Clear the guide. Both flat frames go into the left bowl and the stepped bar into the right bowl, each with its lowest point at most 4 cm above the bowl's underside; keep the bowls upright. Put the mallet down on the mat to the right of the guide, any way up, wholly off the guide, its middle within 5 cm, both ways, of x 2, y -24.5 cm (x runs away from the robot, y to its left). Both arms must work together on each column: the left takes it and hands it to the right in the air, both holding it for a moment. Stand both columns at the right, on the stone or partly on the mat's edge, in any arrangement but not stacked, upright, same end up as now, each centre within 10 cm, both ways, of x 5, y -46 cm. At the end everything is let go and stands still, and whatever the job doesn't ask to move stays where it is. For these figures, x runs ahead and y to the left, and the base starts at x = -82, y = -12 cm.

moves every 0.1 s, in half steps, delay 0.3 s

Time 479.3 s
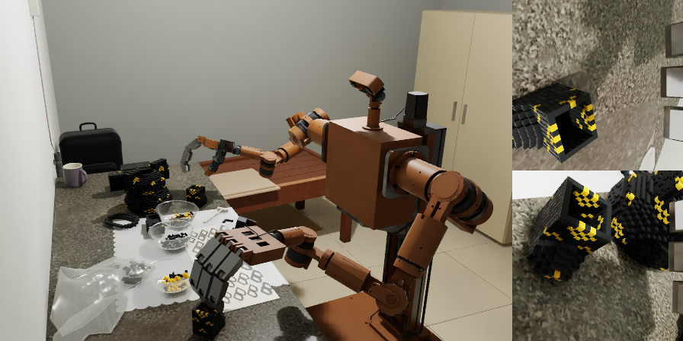C520 R442680739486586451564470429079e560661812 L476677526469594512498512401075e594692526 E491543

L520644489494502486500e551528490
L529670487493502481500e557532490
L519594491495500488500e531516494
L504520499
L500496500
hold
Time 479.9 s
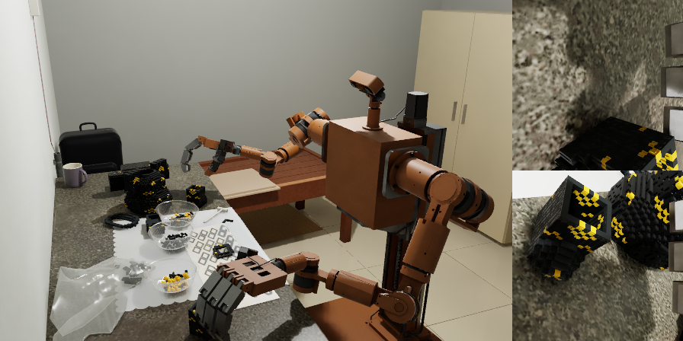C520 R442680739486586451564470429079e560661812 L480702524478597509499509400074e601696525 E491543

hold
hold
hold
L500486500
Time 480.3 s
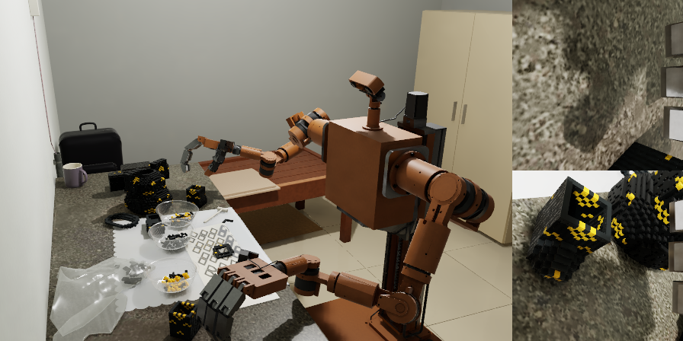C520 R442680739486586451564470429079e560661812 L480702524478597509499509400074e602697524 E491543

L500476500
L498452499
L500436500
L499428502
